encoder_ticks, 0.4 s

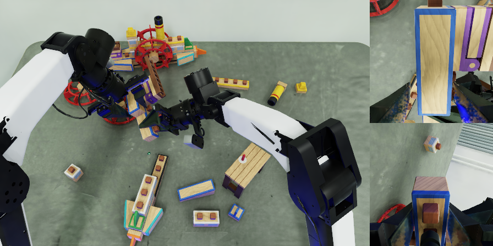R joints 32 123 95 -17 -54 -146, 384 92 134, -9 89 -44, -27 41 87, 31. L joints -16 116 112 -70 21 -35, 416 118 164, 12 -42 -90, 26 -86 44, 49. Camera -7 -8 715, 57 0 -82, 1 -100 0
2413,3450,3125,1850,1437,392,31,1864,3365,3324,1247,2289,1650,49

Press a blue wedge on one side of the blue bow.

2413,3450,3122,1851,1437,392,0,1874,3359,3347,1219,2298,1660,50
